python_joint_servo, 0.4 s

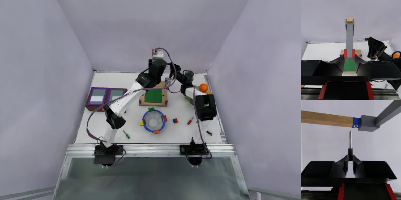R joints 7 117 76 49 -38 -93, 579 -152 279, 70 71 10, -16 2 99, 16. L joints -48 120 137 -38 -43 -14, 457 -22 372, 96 -4 -28, -4 -100 0, 34. Camera -132 25 973, 50 -2 -87, -1 -100 2
right.servo_j([0.130, 2.041, 1.332, 0.856, -0.659, -1.616])
right.gripper.move(0.016)
left.servo_j([-0.836, 2.103, 2.389, -0.657, -0.750, -0.250])
left.gripper.move(0.034)

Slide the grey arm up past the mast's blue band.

right.servo_j([0.140, 2.076, 1.395, 0.926, -0.606, -1.623])
right.gripper.move(0.000)
left.servo_j([-0.837, 2.109, 2.389, -0.646, -0.753, -0.244])
left.gripper.move(0.024)
